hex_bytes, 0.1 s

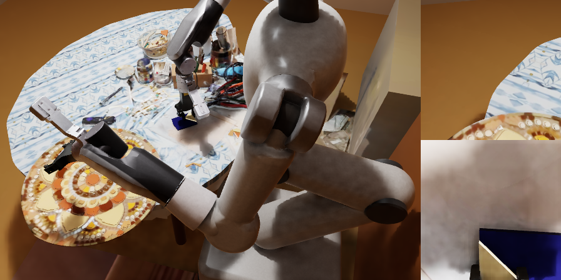R -84 904 871, 1 100 1, -89 1 -45, 31. L -420 741 555, -74 60 31, 39 1 92, 69. Camera 924, 0 77 64, 100 0 0

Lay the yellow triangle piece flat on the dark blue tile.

80980A8097DF80E7ED5CA800800800800800800000
